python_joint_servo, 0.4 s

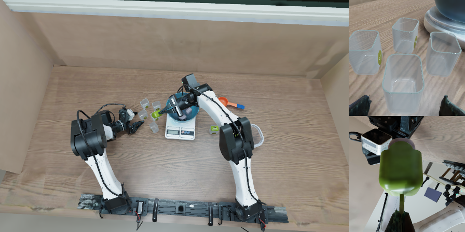R joints 28 135 115 -49 -69 82, 382 116 179, -29 90 -32, -77 -42 -48, 3. L joints 21 128 51 31 64 41, 426 250 24, 61 -73 -32, -76 -65 3, 60. Camera -18 32 928, 46 3 -89, 5 -100 0
right.servo_j([0.489, 2.361, 2.005, -0.853, -1.213, 1.434])
right.gripper.move(0.003)
left.servo_j([0.363, 2.233, 0.883, 0.546, 1.110, 0.709])
left.gripper.move(0.060)

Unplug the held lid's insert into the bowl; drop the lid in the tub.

right.servo_j([0.487, 2.366, 2.008, -0.859, -1.211, 1.434])
right.gripper.move(0.000)
left.servo_j([0.397, 1.980, 0.813, 0.365, 1.182, 0.950])
left.gripper.move(0.061)
